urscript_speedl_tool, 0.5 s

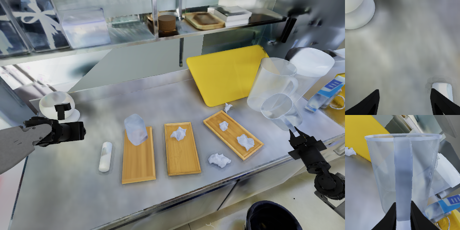R 458 517 393, -2 2 100, 69 -72 3, 16. L -384 543 405, -7 81 58, 99 -1 13, 59. Base. Head -4 47. Camera 683, 0 74 68, 100 0 0

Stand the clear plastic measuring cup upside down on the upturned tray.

speedl(in_tool([0.080, -0.069, -0.011, 0.08, 0.05, -0.51]), a=5) # right
rq_move(255) # right
speedl(in_tool([0.000, 0.000, 0.000, 0.00, 0.00, 0.00]), a=5) # left
rq_move(84) # left
set_base([0.000, 0.000, 0.000])
set_head([0.00, 0.00])
